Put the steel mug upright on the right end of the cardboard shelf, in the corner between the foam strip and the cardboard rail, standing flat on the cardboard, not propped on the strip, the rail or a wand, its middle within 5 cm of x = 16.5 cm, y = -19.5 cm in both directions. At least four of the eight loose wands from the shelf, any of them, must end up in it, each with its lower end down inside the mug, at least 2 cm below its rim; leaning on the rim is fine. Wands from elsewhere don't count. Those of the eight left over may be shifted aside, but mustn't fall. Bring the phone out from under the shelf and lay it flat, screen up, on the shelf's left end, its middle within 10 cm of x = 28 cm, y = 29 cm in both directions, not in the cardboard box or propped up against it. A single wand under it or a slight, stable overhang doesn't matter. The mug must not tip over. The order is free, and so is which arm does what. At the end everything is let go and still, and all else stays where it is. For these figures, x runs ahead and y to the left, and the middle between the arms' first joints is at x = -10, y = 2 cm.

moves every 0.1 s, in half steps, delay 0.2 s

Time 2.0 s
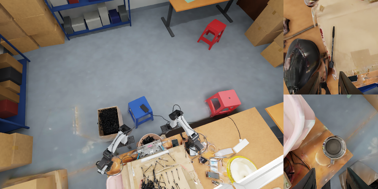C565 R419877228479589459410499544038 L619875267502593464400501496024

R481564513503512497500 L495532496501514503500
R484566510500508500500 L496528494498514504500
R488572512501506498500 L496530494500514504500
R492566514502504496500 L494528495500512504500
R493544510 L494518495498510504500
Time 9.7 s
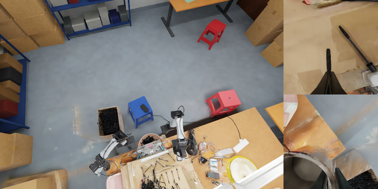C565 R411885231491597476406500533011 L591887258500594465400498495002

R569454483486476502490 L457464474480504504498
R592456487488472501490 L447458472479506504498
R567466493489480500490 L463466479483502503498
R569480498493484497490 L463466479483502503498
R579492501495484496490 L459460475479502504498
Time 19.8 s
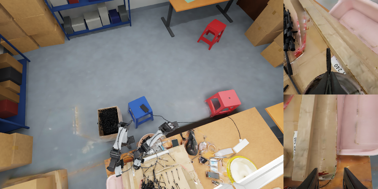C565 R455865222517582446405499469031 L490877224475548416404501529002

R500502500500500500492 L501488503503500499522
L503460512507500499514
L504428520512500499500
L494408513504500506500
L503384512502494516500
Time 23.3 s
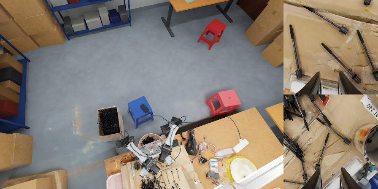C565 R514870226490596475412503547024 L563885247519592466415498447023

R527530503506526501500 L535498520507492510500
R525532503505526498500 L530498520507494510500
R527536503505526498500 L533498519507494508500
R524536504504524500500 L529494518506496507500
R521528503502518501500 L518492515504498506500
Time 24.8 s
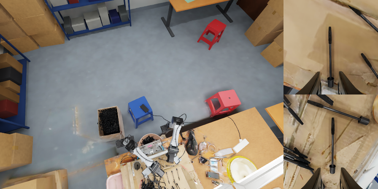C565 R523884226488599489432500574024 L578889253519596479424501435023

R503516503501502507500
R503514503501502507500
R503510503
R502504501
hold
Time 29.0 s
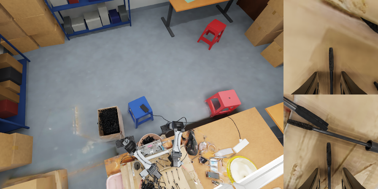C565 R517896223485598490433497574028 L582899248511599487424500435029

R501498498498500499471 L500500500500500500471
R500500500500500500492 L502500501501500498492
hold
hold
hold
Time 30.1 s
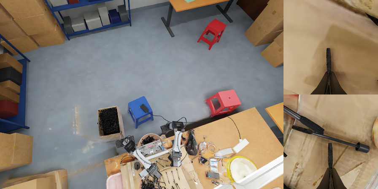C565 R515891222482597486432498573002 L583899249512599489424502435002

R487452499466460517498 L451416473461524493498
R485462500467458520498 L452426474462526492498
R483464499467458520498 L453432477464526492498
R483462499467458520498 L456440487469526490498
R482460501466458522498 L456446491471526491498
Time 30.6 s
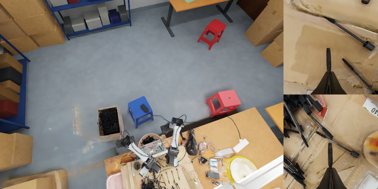C565 R514878222484590459417510555002 L574888245512595470415494447002

R485460500468458523498 L456446491469528490498
R486460502468458523498 L456444491469528490498
R486462502467458525498 L455444493469528490498
R485464504469458525498 L455444493469526490498
R483464503468458527498 L454446495469526490498
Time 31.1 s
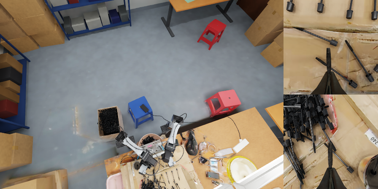C565 R511871221491578438407515533002 L564881242508589454408490463002

R480466504470458528498 L457444494469526490498
R477468507470456528498 L457444494471526491498
R464472508469456530498 L456442495471526491498
R449476510471458531498 L453442496469528490498
R440510512480466530498 L457444498471526491498
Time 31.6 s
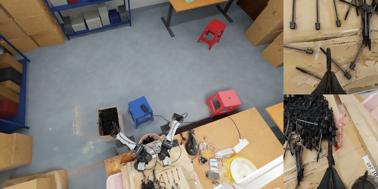C565 R507861222504560420401514505002 L554875239502579439402488482002

R448542514490472526498 L465448500473524492498
R463562514499476522498 L471454500476520494498
R490566513504480515498 L475456502478516495498
R509560509505484509498 L477458503482514496498
R518556508506488505498 L480458504484512497498
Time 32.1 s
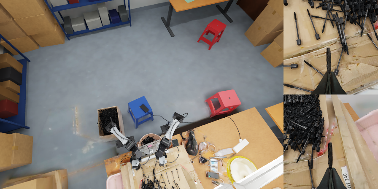C565 R492861224511545412401502489002 L545869237493569428400490500002

R516548507507492503498 L482460505484510497498
R517540506505492502498 L484460506485510500498
R515532505504494500498 L487462505485508500498
R515532507504494502498 L489464506487508501498
R515530507504494502498 L486462507487508501498
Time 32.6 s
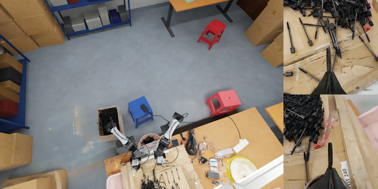C565 R492870225513546412401499485002 L541867236489565425401493508002

R515528507504494500498 L483462508487508501498
R513526506504494500498 L481462507484508502498
R513520506504494500498 L488464508486506502498
R514516504504494500498 L493468510490504502498
R515510505504494500498 L496468509491502500498
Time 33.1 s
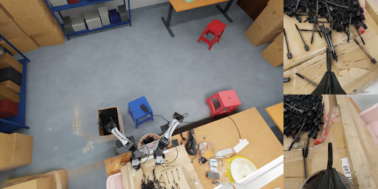C565 R491874225513546412401498485002 L539865235486562423401494513002

R515510505504494500498 L496468509490502502498
R514510504504494500498 L496468509490502502498
R514510504504494500498 L499468508492502503498
R514510504504494500498 L499472506492500503498
R512508503 L499482502
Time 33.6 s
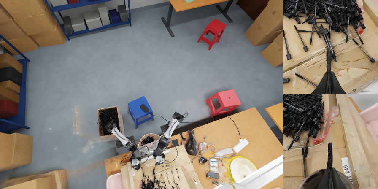C565 R492875225513546412401498485002 L538864236486561422401495514002

R508506501 L497492501
R504504500
hold
hold
hold
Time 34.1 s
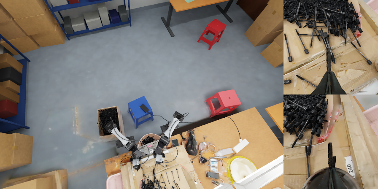C565 R493875225515547413402499482002 L538862236485559420401495514002

hold
R499494502500502500522
R498488504502502501522
R496460514506502501514 L477496492497502501498
R494428519511502500500 L456496487496506500498
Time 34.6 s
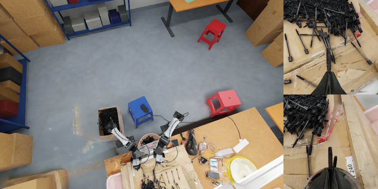C565 R493876226516548414402499481016 L538862236485558420401495514002

R502412510503504493500 L456498485
R485420500504502491500 L443500476497504497498
R460444497513500495500 L430498470495504498498
R445446495517496497500 L416494467492506499498
R467448496511492496500 L440500473495504498498
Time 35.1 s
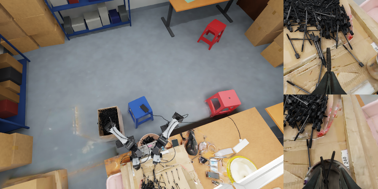C565 R490870229513558420402495481023 L530860235482556419402495519002

R466462493510484498500 L441500471495504496498
R449478490515482500500 L431496469493504497498
R434484486518482504500 L415496466491506496498
R461478489511478500500 L435502473494506495498
R466480489511472500500 L438504472496504494498
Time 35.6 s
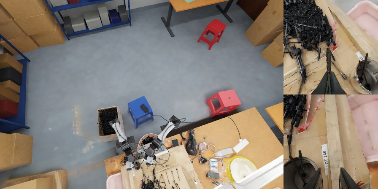C565 R476866227509569428401498485023 L515859230478551417403496524002

R455484488514474502500 L431502469495504496498
R442484483516474503500 L416502467494504495498
R463478485508474501500 L435512475496504494498
R467478485504474502500 L440530477498502495498
R465478486504476502500 L438542476
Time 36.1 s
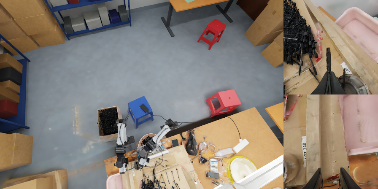C565 R463867225511578439402499481023 L501857226475548416404498527002

R459476484503480503500 L436548477
R477476487498482504500 L460562486
R494476493495486502500 L484560491
R502474496493490501500 L500556496
R499476497494496499500 L508572501506498492498
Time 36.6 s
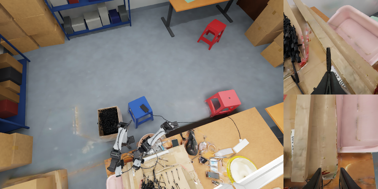C565 R455869223516584448404501472023 L489863224474547416405500530002

R497478497496498500500 L507574503506500492498
R497478497 L505566502506500492498
R497482497 L505556502508500493498
R498492499 L504552502508500493498
L502554501505500494498
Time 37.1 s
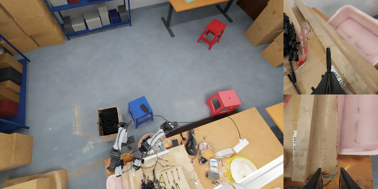C565 R455866222517583447405500469023 L489868223473545414404499529002

L502558501505500494498
L503564503508500493498
L503560503509500491498
L502554501508500493498
L502550501508500493498
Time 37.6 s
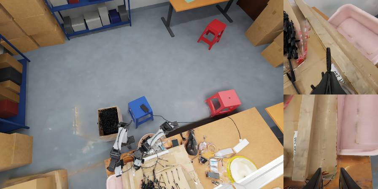C565 R455866222517583446405500468023 L490870224473544414404498529002

L502552501508500493498
L502552501508500493498
L502550501508500493498
L502542501506500492498
L500524500
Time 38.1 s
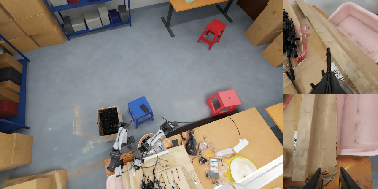C565 R455865222517583446405500469023 L490871224473545414404499529002

L500508500
hold
hold
hold
R510500502500498500500 L501494503500500500540
R521500503 L501488503503500499540
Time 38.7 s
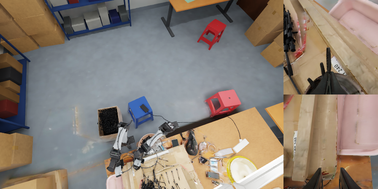C565 R455865222517583446405500469023 L490876224475548416404501529002

R537500506501494503500 L505462513508500497540
R549500509503494503500 L506428520512500499540
R539500511 L497402512505498509540
R536500512503500503500 L513398525507496514529
R541502512504500506500 L529394537510494518513
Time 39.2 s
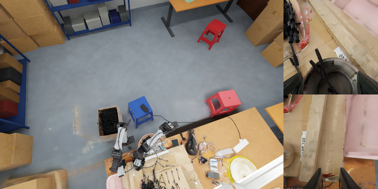C565 R460866222520583448407500464023 L492878226480556419404507529068

R547502513504498506500 L540388542511492520500
R543500511502500505500 L544390539506488525500
R542500510502502505500 L553408539507486527500
R542498508502502505500 L562430541509484524500
R528498506 L551452534509488519500
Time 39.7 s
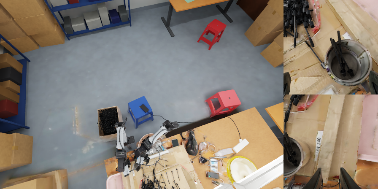C565 R470866225522585452409499458023 L500872234486567427404508525097

R527498503500504504500 L557472534510488516500
R533502504502502505500 L569484538512486512500
R541502506502500505500 L581488545515486511500
R529502504 L560474532509488513500
R529502504503502503500 L558478531507488514500
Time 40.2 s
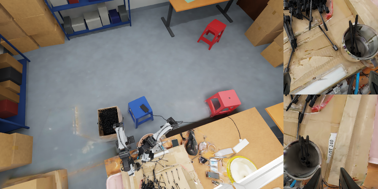C565 R480866227523586454412498453023 L512868244489573432402502518097

R533500504502500505500 L564490538509488513500
R544500505502498505500 L578502546513486510500
R531500503 L558492533508488512500
R530500502500502504500 L555492534508488512500
R533500504500502504500 L563498540508488510500
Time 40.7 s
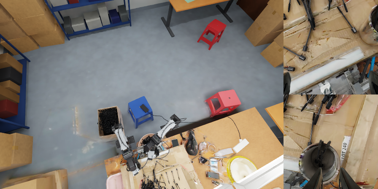C565 R489866228524587457414499449023 L525870252493578438401500510097

R543502506502500505500 L575504547511486509500
R531502505 L555494534507488510500
R531500503500502504500 L553496533508488510500
R536500503500500504500 L561504539509488509500
R544500505500498504500 L575510547511486509500
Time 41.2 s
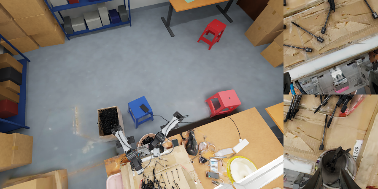C565 R497866229524589460416498446023 L537873259497582443400498503097

R531502503 L552500535507490510500
R531502503500500504500 L552502536508490510500
R538502504499498506500 L558508542511490509500
R546502505499496506500 L570512549512488508500
R533504504 L548504535507490510500
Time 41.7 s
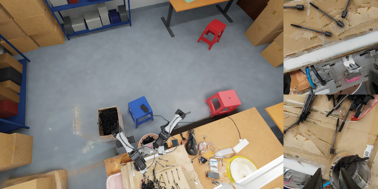C565 R504866230524590463418498443023 L547876265500585448400498497097

R531506505500500504500 L548506535507492508500
R535508505500498504500 L556512541510490507500
R546510505500496504500 L568516548513490506500
R533508504 L547508537507494508500
R533510504500496504500 L544508538507496508500
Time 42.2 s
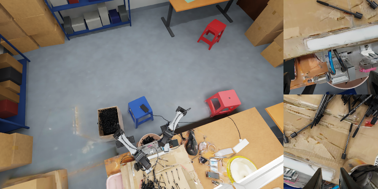C565 R513868232524591466421498439023 L562881275504590457401498487097

R538512504500496504500 L553514544510496507500
R546518505499492506500 L564518549513494506500
R535516505500496504500 L543512537508498506500
R534516502498496504500 L541512536508500506500
R539516502499494502500 L549516542509500504500
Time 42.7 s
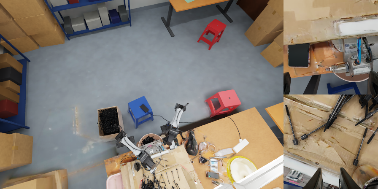C565 R521871234523593471425498434023 L575885282507593464403498478097

R549522504498490504500 L561520550511498505500
R538518504499494502500 L538512537506502505500
R540518505499492502500 L534518535508506506500
R544518505499490502500 L539526540510506507500
R551524508501488503500 L551534547513504506500
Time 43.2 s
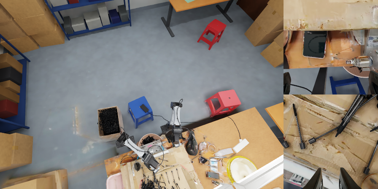C565 R527875234522594474428498431023 L587889290509595472405500470097

R539522507501490503500 L529522533506510505500
R541520507501490503500 L516534527506516505500
R547520508502488501500 L513552525507518508500
R554526511502484501500 L517568530510516507500
R541522512502488501500 L510544516504516506500
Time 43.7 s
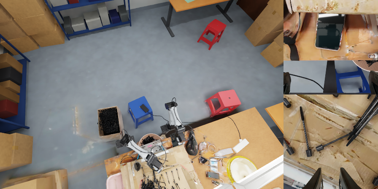C565 R534879234521595477431497427023 L597896298508598482405502468097

R538520513501488503500 L501548513506518507500
R539516511500488500500 L496554509504518506500
R539518511502486501500 L493560516507516508500
R534520511501488503500 L493552515506514507500
R529514509500490500500 L495532506499510506500
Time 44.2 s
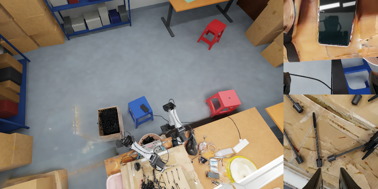C565 R540883235520596480435498424023 L599909303506599489403503475097

R526512512500490500500 L493526506498508505500
R524508511500492500500 L492522503496506505500
R525508509500492500500 L491520505498506505500
R520510509500492500500 L492516503498504505500
R517510510499492502500 L493514501496504505500
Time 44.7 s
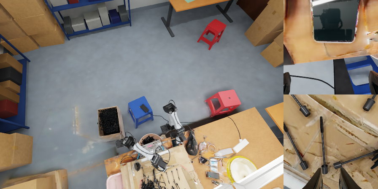C565 R544885236521596482438499422023 L599917306504600493402502480097

R517510510499492502500 L493514501496502505500
R517510510499492502500 L493514501
R515510511499492502500 L494512499496502505500
R513510510499494502500 L495508498
R511508509 L495504496
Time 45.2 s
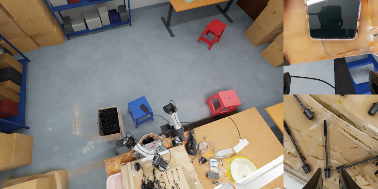C565 R546886236520596483439499421023 L598920308503600494402502482097

R511506509 L496500494494500504500
R511506509 L497498492494500504500
R509506509 L497498492494500504500
R506506507 L497498492494500504500
R504504502 L497498492
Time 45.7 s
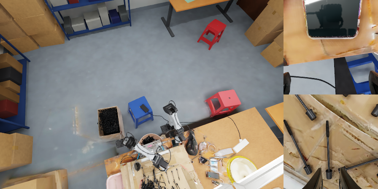C565 R547886237520596483440499420023 L598921308503600495401502483097

L496498494
L497500497
hold
hold
hold
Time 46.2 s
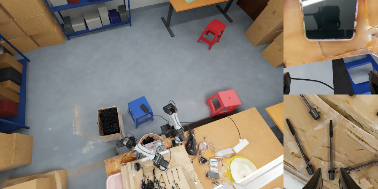C565 R547887237520597484441499419023 L597921307501600493401499483097

hold
R501502498500500500507 L500508504509500500500
R503504499502500501507 L500518511517500501500
R503506497 L497532521531500503500
R507506494 L498540528540502503500
R508504493501500503500 L503538523539500500500
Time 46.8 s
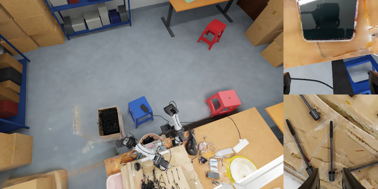C565 R548887237520597484441499419029 L597923308498600497401498484097

R511504490503500503500 L509528513532500497500
R509508489505500504500 L518514490519498493500
R507512490504502506500 L520506474509498491500
R507512490506502507500 L522502466502498490500
R508512488506502507500 L519500467500500491500
